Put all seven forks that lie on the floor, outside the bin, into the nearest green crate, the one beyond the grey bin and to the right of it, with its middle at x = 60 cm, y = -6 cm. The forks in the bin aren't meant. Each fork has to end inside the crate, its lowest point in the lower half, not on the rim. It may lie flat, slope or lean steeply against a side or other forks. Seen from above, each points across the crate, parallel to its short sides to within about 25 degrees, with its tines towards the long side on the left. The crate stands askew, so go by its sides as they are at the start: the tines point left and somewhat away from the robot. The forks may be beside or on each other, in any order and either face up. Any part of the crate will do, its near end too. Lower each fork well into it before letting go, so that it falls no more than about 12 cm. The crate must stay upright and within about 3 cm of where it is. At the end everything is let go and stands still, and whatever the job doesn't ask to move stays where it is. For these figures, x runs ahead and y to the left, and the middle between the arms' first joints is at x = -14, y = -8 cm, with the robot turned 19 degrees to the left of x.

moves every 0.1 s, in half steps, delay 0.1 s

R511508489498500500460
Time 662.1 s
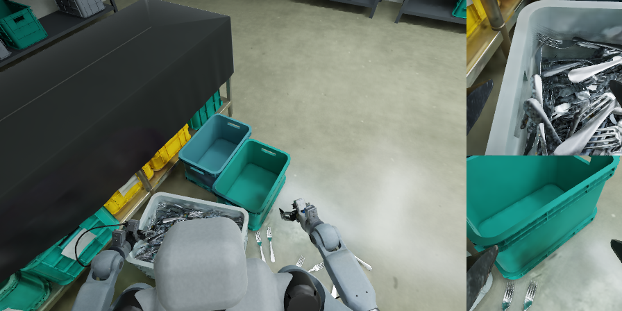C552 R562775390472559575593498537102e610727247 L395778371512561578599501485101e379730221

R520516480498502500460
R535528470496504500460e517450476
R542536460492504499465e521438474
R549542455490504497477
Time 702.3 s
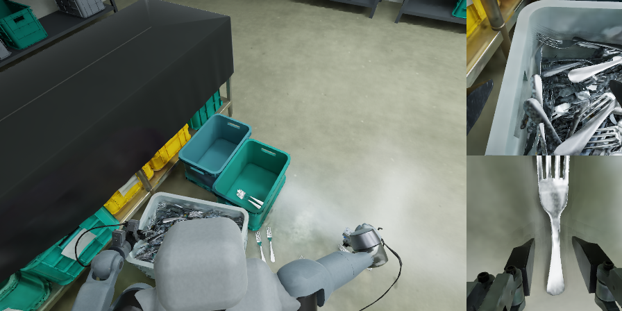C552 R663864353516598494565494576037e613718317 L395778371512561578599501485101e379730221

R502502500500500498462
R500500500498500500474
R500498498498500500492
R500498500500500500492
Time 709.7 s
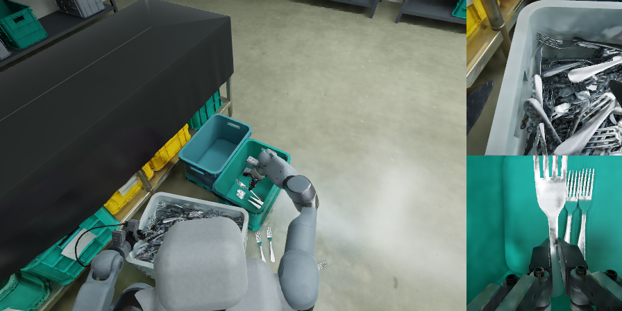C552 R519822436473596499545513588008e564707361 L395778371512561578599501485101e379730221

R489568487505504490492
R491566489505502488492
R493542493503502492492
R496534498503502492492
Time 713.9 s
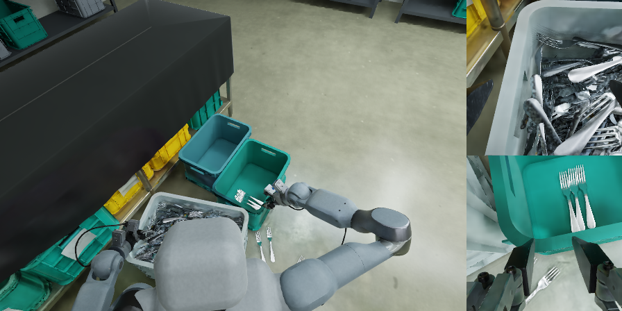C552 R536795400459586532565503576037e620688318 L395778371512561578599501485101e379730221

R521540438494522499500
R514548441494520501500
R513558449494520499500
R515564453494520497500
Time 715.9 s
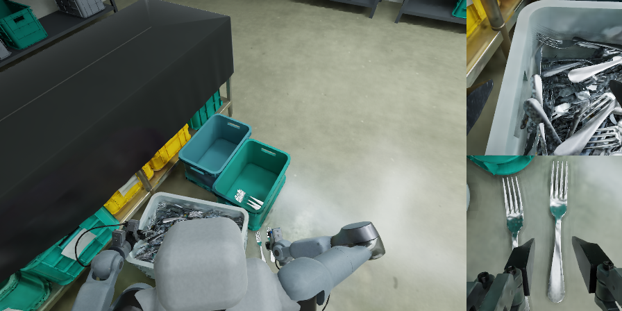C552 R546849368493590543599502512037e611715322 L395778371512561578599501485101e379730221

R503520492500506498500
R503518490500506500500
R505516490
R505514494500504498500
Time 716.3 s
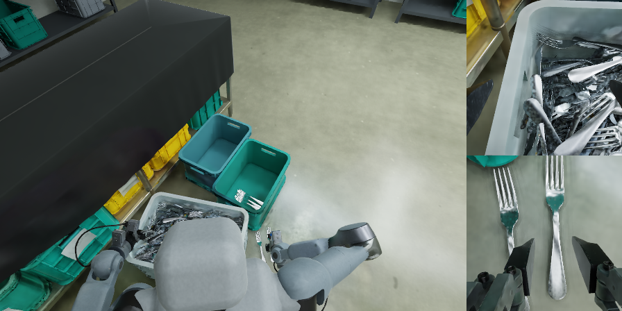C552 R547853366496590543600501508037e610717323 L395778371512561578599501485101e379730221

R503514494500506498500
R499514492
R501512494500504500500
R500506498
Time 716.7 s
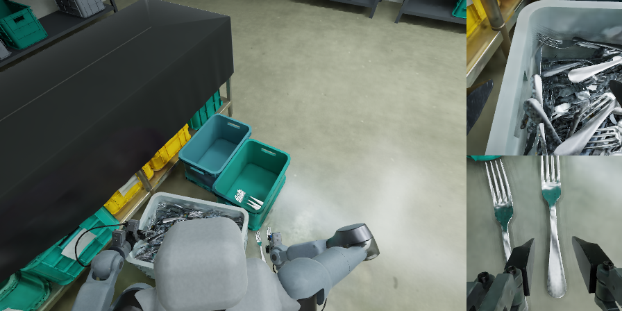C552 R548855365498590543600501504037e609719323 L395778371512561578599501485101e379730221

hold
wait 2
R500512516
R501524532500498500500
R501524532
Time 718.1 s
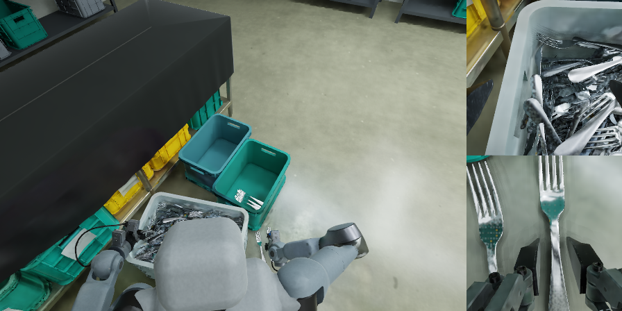C552 R548865372497590543600501505017e603725326 L395778371512561578599501485101e379730221

R500500500500500500493
R500500500500500500492
R500500500498500500492
R500476500
R500452500
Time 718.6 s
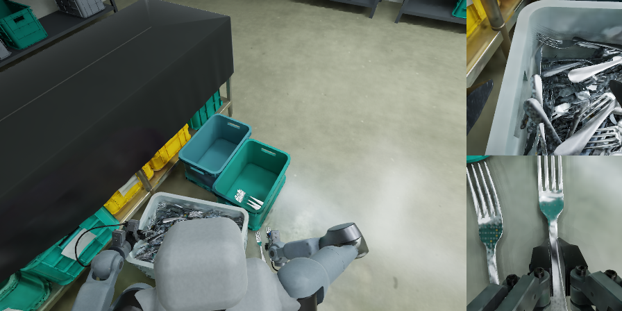C552 R548864372498590543600500505008e604724325 L395778371512561578599501485101e379730221

R502416504504500500492e543460470
R503392508508500501492e553450459
R498430504506500503492
R488476501
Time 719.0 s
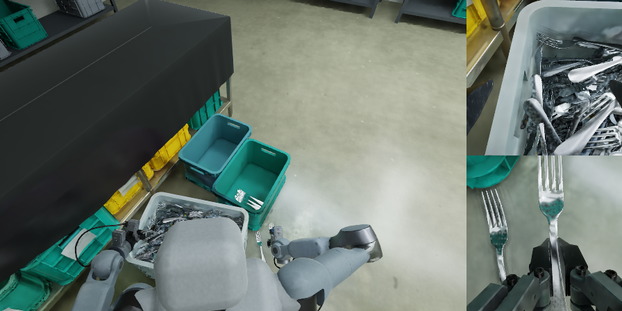C552 R550849372499589545600499504008e611717321 L395778371512561578599501485101e379730221

R492496499
R498498500
R498498502
R496498502
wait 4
R506470505504502500492
R511440509506502499492
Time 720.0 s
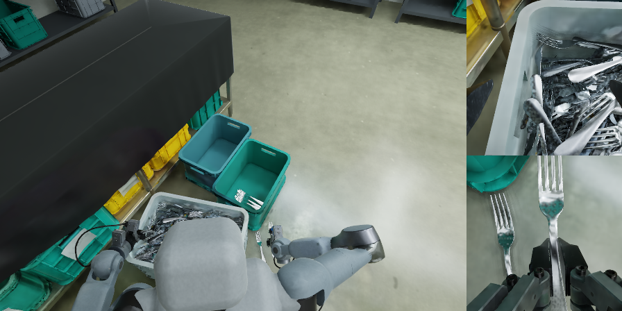C552 R549847372498589546600500505008e613715320 L395778371512561578599501485101e379730221

R520408518510504499492
R520390524514504499492
R517384530514504499492
R511384531514502499492e532458449
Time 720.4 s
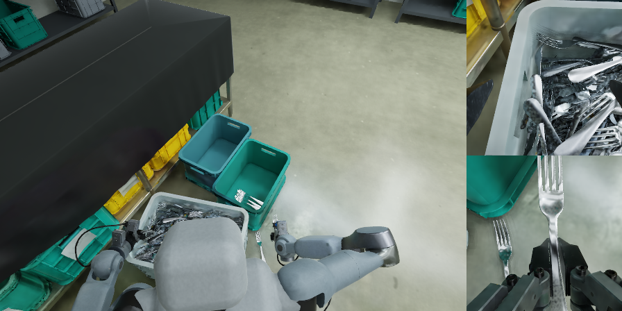C552 R554828376501585552600498502008e619706314 L395778371512561578599501485101e379730221

R504382543514500499492e525464452
R497388544512498501492
R474394554510490501492
R459400562508484501492
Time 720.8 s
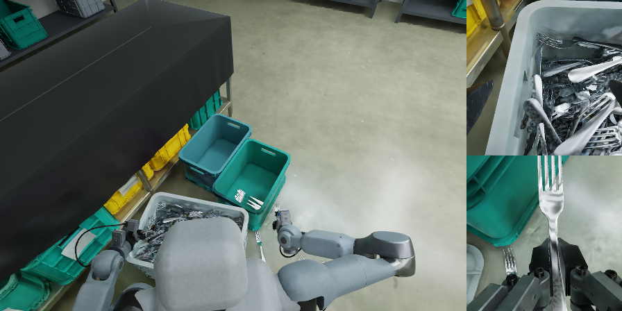C552 R554806384500581559600497504008e623699307 L395778371512561578599501485101e379730221

R440414570506478503492
R434428573504476500492
R437450566502478500492
R446466557500480500492e484520533
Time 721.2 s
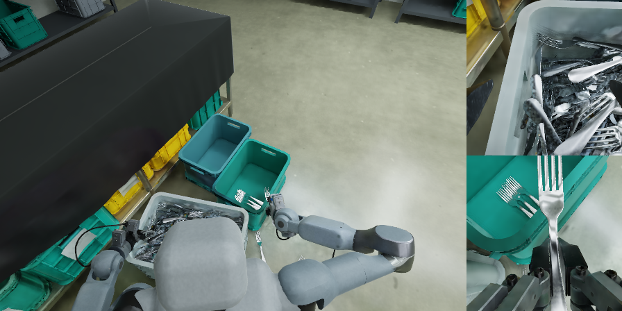C552 R542790397490579560598497520008e622697310 L395778371512561578599501485101e379730221

R451480549498480498492e482522534
R449486549500480500492
R448492551500480498492
R452496553500480496492
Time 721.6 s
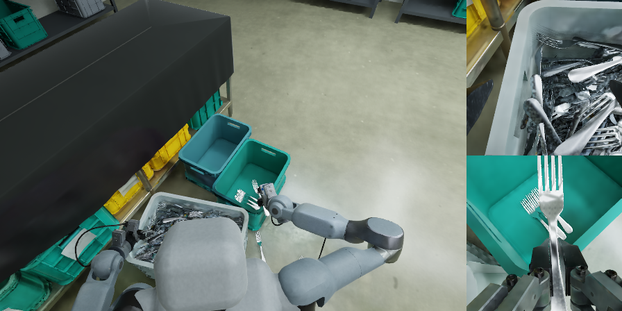C552 R530787406481580557593497536008e618701318 L395778371512561578599501485101e379730221

R448504553500478496492
R454512553500478496492
R459526550501478494492
R463534548499478492492e459488560
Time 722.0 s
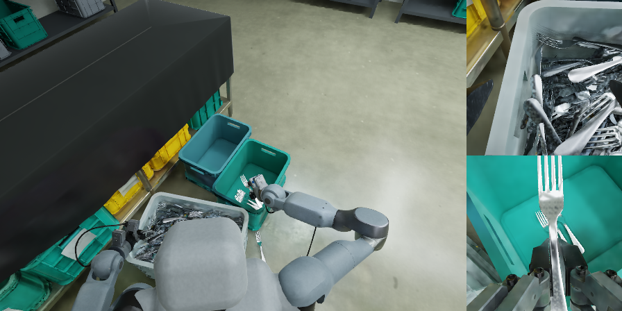C552 R519788416474580553585494552008e611703329 L395778371512561578599501485101e379730221

R470548541497478492492e457480560
R479552544497478492492
R490566535495482491492
R497570530493484491492
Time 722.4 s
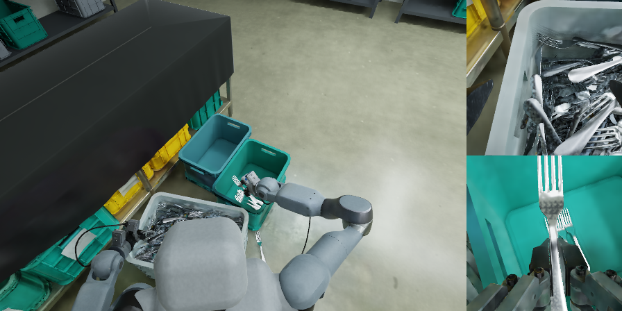C552 R511797423469583546574491566008e603702340 L395778371512561578599501485101e379730221

R502574520489484491492e453490545
R506574519489486491492e451486547
R512572519491486489492
R514574518489488489492
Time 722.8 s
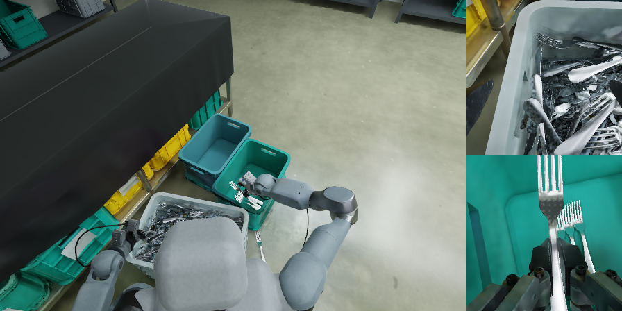C552 R509812426468588536565493576008e593701348 L395778371512561578599501485101e379730221

R513574513487490489492
R513576511485492488492
R513576509485492486492e424510538
R515576512485494486492e416512537
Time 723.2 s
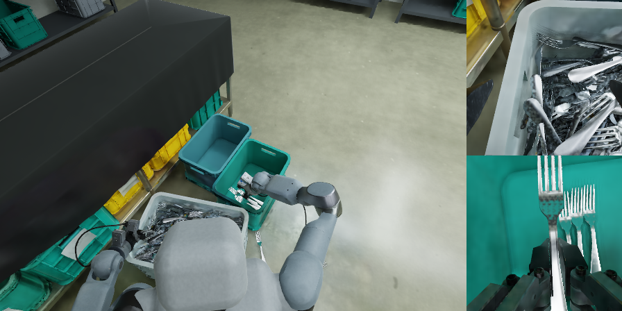C552 R510826428472593524557496582008e581705355 L395778371512561578599501485101e379730221

R513566513487494487492
R515556514491496487492
R513550509493498489492
R510528505496500496492
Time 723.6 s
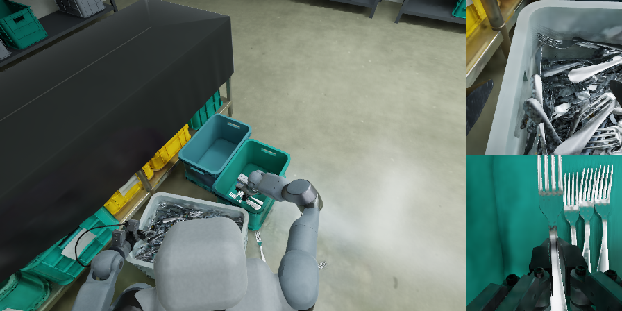C552 R510838429479597514553499585008e566708360 L395778371512561578599501485101e379730221

R508522505498500496492
R506524505496498496492e463508506
R500526502496498496492e457508508
R506520505
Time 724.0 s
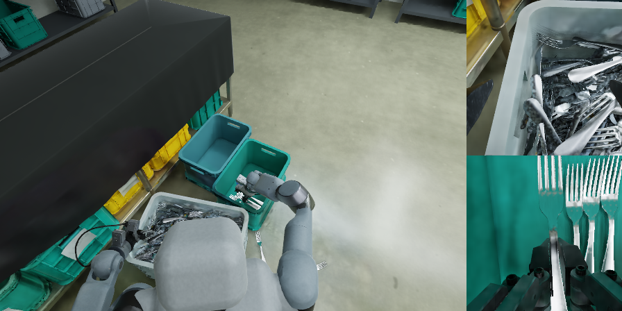C552 R510843429481598511552500586008e560711361 L395778371512561578599501485101e379730221

R508518505498500496492
R504518500
R500516502498498498492
R504514502498498498530
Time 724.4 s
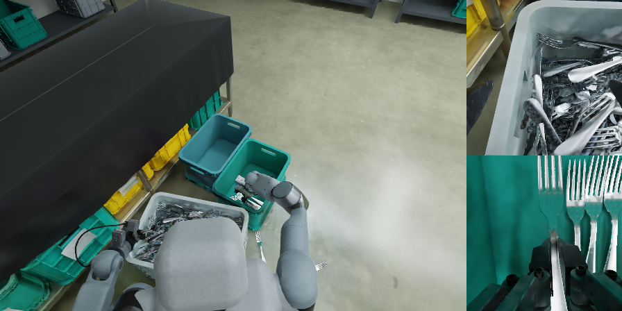C552 R510847429483598510551500586008e555713362 L395778371512561578599501485101e379730221

R502512504498500498530
R502508502498500498525
R504504500500500498508
R504502500
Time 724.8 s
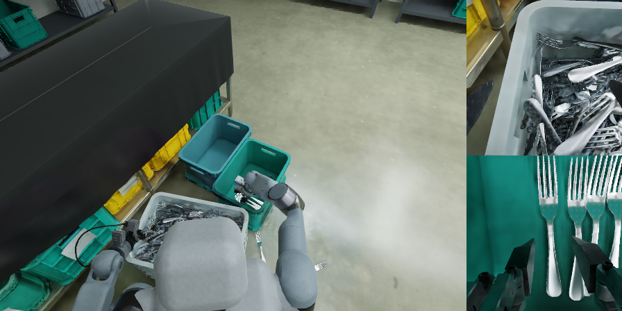C552 R510848430484598509550500586037e552715361 L395778371512561578599501485101e379730221

hold
hold
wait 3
R506472497500502504500
R511442495501502508500
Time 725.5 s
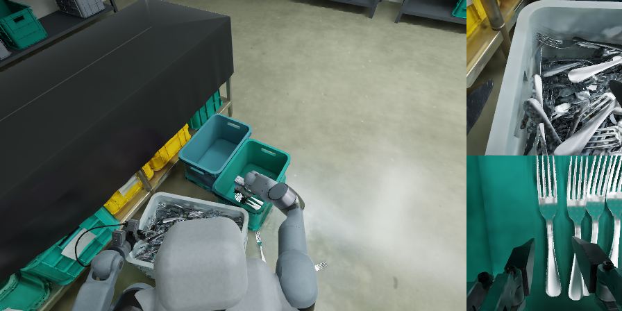C552 R511848429484598509550501586037e554713361 L395778371512561578599501485101e379730221

R521408490503502512500
R521390476503502514500
R526388463505502513500
R525390454505502513500
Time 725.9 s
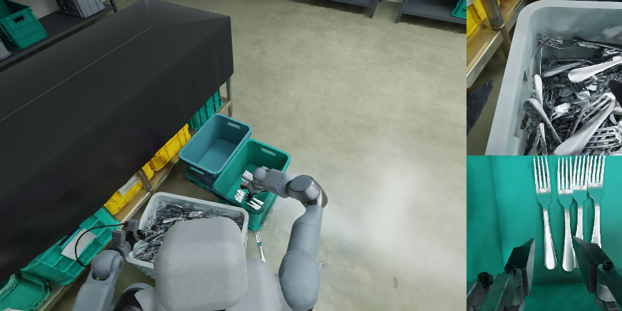C552 R518830427478597512553502585037e572700360 L395778371512561578599501485101e379730221

R524396442503502510500
R524396442505504511500e592420445
R519400432507506511500e589426435
R524406422507508509500
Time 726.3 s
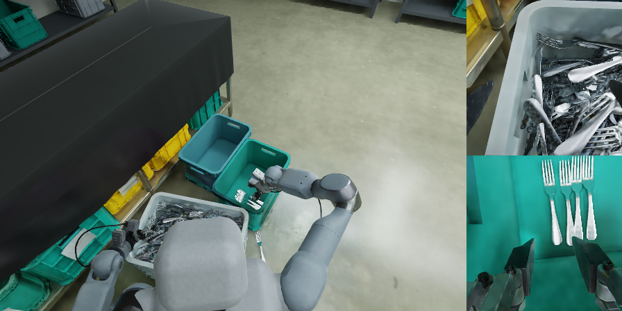C552 R525809417472594517557502582037e594685350 L395778371512561578599501485101e379730221

R519430418505510507500
R514446423505512507500
R510468425503514506500e547474441
R514482427502516504500e536478447
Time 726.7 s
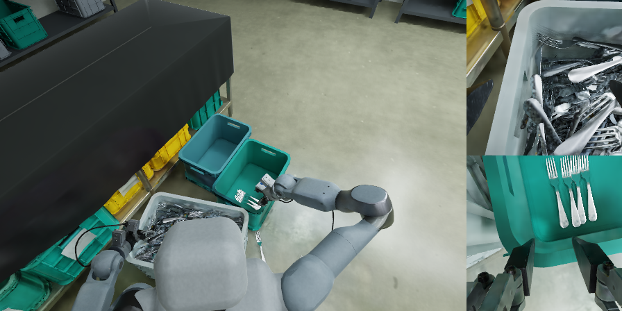C552 R531797402470592524565501576037e610678334 L395778371512561578599501485101e379730221

R516504427500516500500
R514516429500518502500
R505534432500518504500
R503546436498518504500
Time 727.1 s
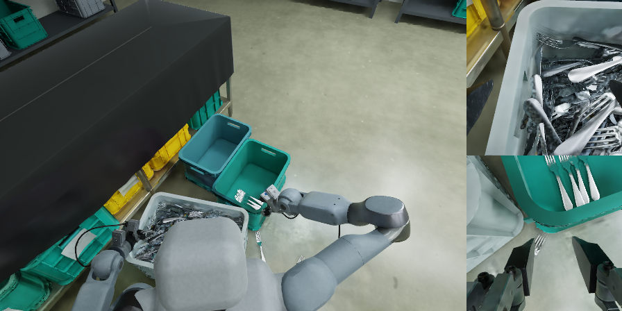C552 R535798390473592530575501567037e616677325 L395778371512561578599501485101e379730221

R500556442498516502500e498516504
R497560449498516502500e492518515
R495566453496516502500
R492568459498516502500
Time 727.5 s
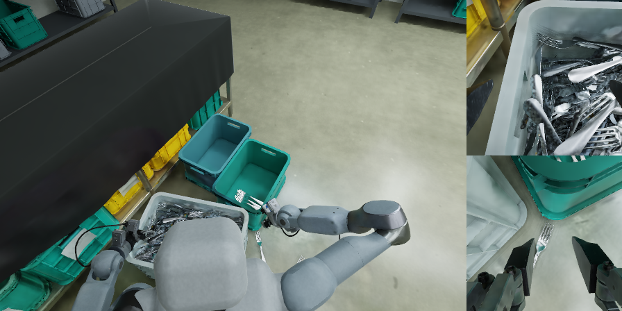C552 R536808380476591533583502556037e616682325 L395778371512561578599501485101e379730221

R492570465498514502500
R493572467498514502500
R495572473500516500500e482556520
R493572473500516500500e480562518
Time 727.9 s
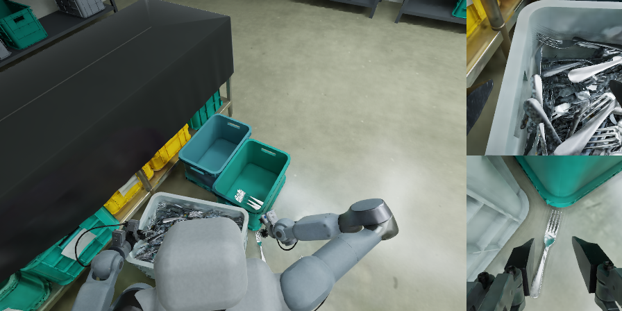C552 R534822374478591535589503546037e612689331 L395778371512561578599501485101e379730221

R491572471500518500500
R493570473500518500500
R495570471500516500500
R499570472500518498500
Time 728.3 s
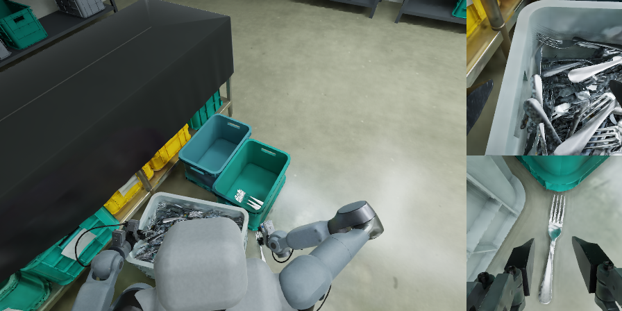C552 R533836369483591539594503534037e608701334 L395778371512561578599501485101e379730221

R500544482500510498500e486544499
R500536484500508498500e491540493
R503538486502512498500
R500542478500510500500
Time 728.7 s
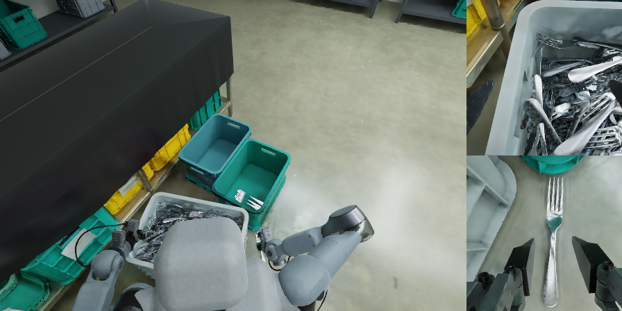C552 R533845365488590541597502526037e604710335 L395778371512561578599501485101e379730221

R499526486500506500500
R503520492500506498500
R501518492500506500500
R501518490500506500500
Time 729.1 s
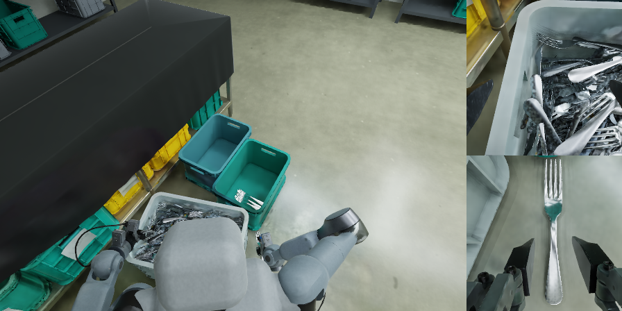C552 R534851362490591541598501521037e602715335 L395778371512561578599501485101e379730221

R501516492
R499514494500504500500
R501514494
R501514494502504498500
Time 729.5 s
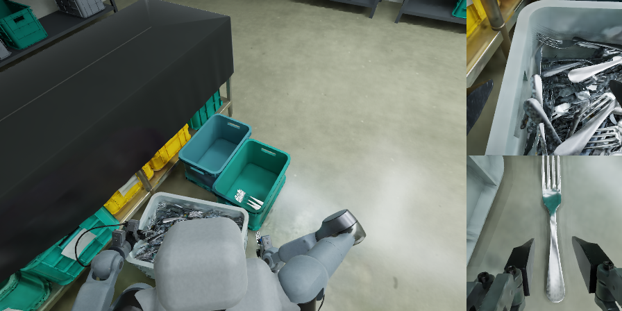C552 R534854360491591541598501518037e600718335 L395778371512561578599501485101e379730221

R501512494
R496506498e501510492
Re505506492
hold
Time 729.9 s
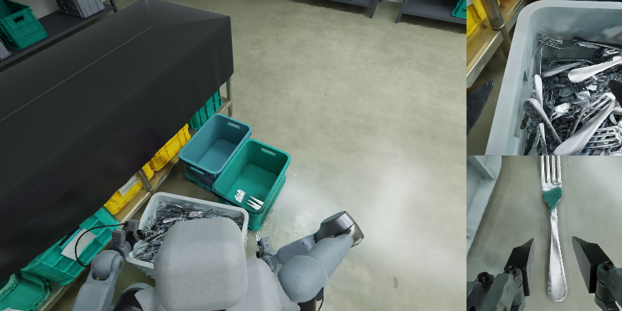C552 R534855359493590542599500517037e599720335 L395778371512561578599501485101e379730221

hold
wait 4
R501514514
R499528528
R495526526
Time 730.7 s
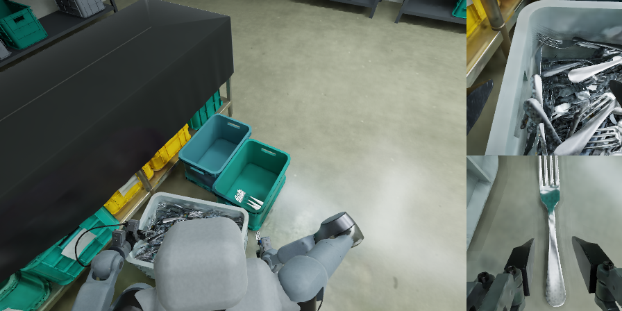C552 R534857361493590542599500516037e599721334 L395778371512561578599501485101e379730221

R496518516
R497522508
R497530508
R495526506
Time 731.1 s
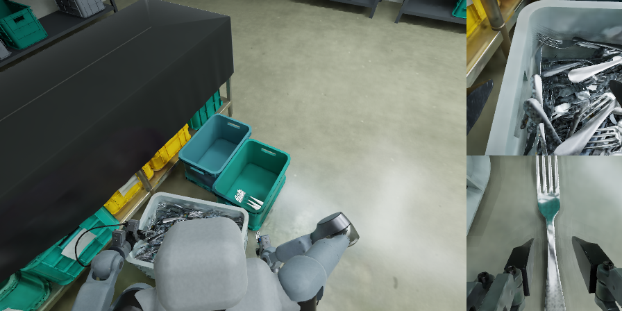C552 R534862365493590543599500516037e597723335 L395778371512561578599501485101e379730221

R498518502
R496508500500500502463
R496504500500500502462
R496500500500500500474
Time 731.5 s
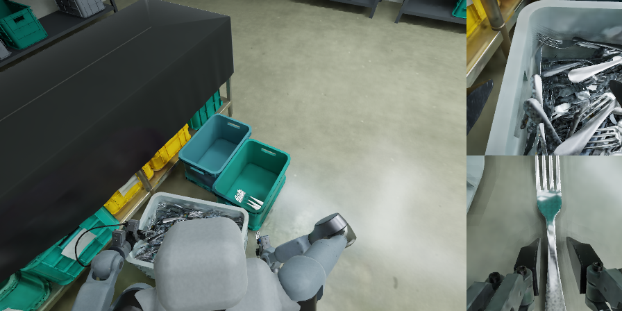C552 R534865365493590543599500516017e595725335 L395778371512561578599501485101e379730221

R498500500500500500492
R496500500498500500492
R496500500498500500492
R497482490e515494490
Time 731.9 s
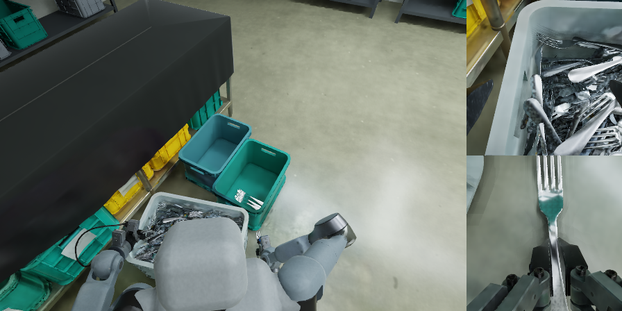C552 R534865365493590542599500516008e596725335 L395778371512561578599501485101e379730221

R498462482e528484485
R502434464500496502492
R501416452502492502492
R500430462502492502492
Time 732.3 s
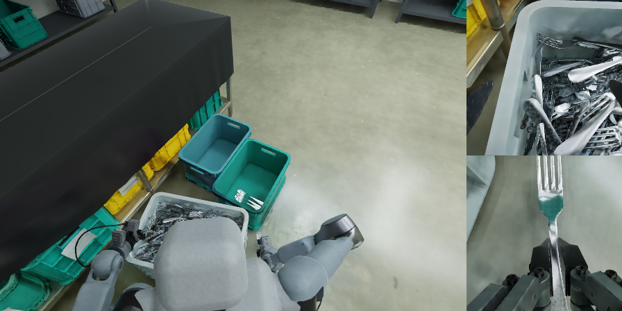C552 R535856361493590543598499518008e600721333 L395778371512561578599501485101e379730221

R495450475500494502492
R497474494
R496490498e509500489
Re507504489
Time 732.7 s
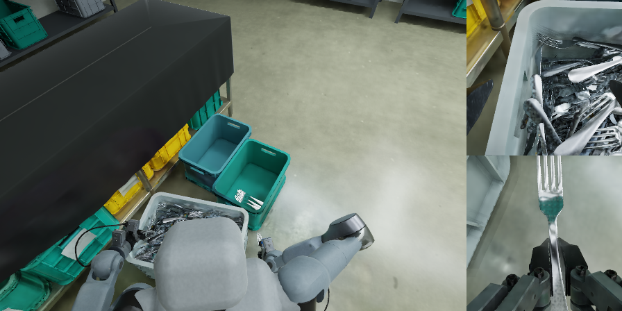C552 R535848357491590543598500521008e605716330 L395778371512561578599501485101e379730221

hold
hold
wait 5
R503472494502496500492
R505442488504492500492
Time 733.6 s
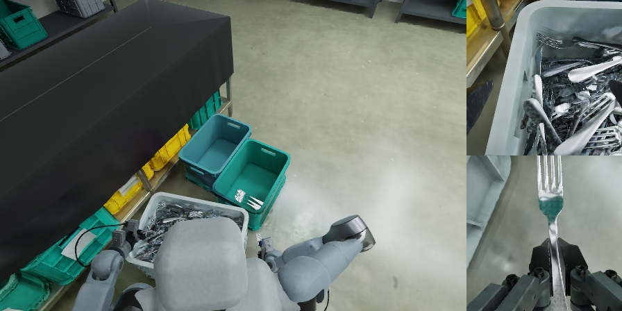C552 R535846357490590543598500522008e607715328 L395778371512561578599501485101e379730221

R503408486506490501492
R501388490508488501492
R498378498510488501492e555440433
R497378506510488501492e552444423
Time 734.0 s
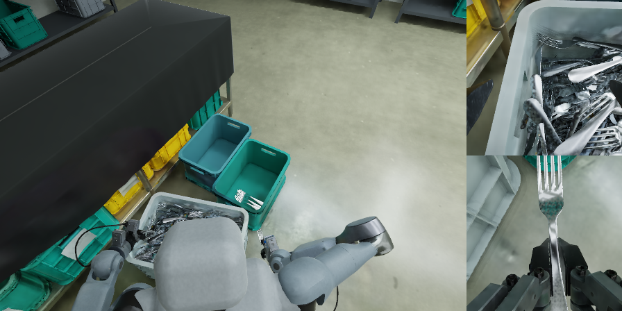C552 R537828355488587547595497530008e615704321 L395778371512561578599501485101e379730221

R494380521510488501492
R490382537510486499492
R485392563510486497492
R481402580510484497492
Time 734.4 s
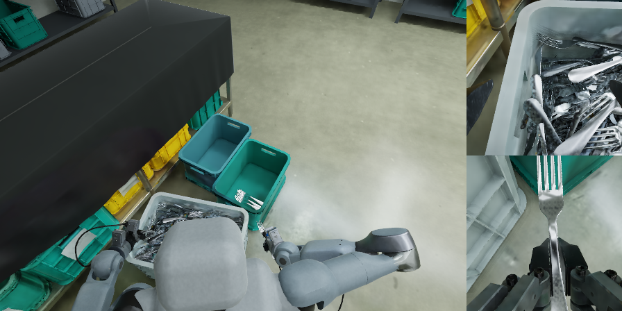C552 R537805360485585550592494539008e623694308 L395778371512561578599501485101e379730221

R479428582508484497492e503490494
R484452575504488496492
R482472571502490496492
R480478574503488494492
